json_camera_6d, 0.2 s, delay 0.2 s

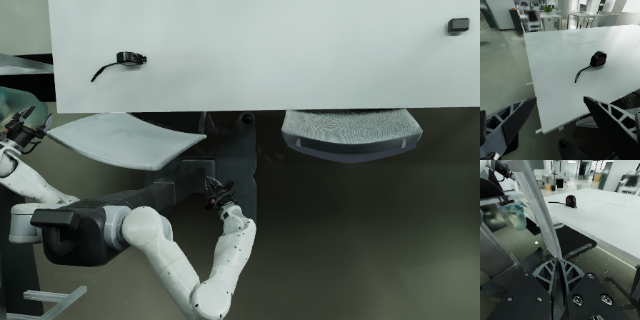R -120 75 1251, -50 -65 57, 67 -71 -21, 0. L -814 -193 1313, 42 -82 39, 91 40 -13, 80. Camera 1306, -18 12 -98
{"right": {"position": [-0.120, 0.075, 1.251], "rotation": [-0.545, -0.274, -0.792, 0.670, -0.711, -0.215], "gripper": 0.000}, "left": {"position": [-0.814, -0.193, 1.313], "rotation": [0.049, -0.414, -0.909, 0.906, 0.401, -0.134], "gripper": 0.080}}

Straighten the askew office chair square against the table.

{"right": {"position": [-0.141, 0.071, 1.266], "rotation": [-0.510, -0.245, -0.825, 0.695, -0.683, -0.227], "gripper": 0.000}, "left": {"position": [-0.814, -0.193, 1.313], "rotation": [0.049, -0.414, -0.909, 0.906, 0.401, -0.134], "gripper": 0.080}}
